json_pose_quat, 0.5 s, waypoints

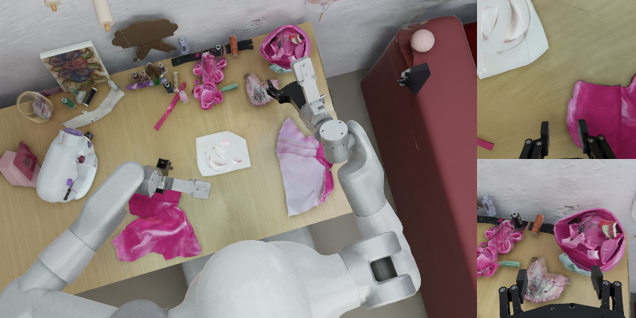R 458 -221 188, 80 14 -59, 15 -99 -2, 71. L 334 138 52, 8 -17 -98, -87 47 -15, 33. Camera 149 -8 1484, 12 -3 -99, -30 -95 0
{"right": {"position": [0.458, -0.221, 0.188], "rotation": [0.044, -0.889, -0.064, -0.452], "gripper": 0.071}, "left": {"position": [0.334, 0.138, 0.052], "rotation": [0.008, 0.506, -0.857, 0.095], "gripper": 0.033}}

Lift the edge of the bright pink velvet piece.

{"left": {"position": [0.311, 0.121, 0.028], "rotation": [0.001, 0.351, -0.936, 0.004], "gripper": 0.027}}
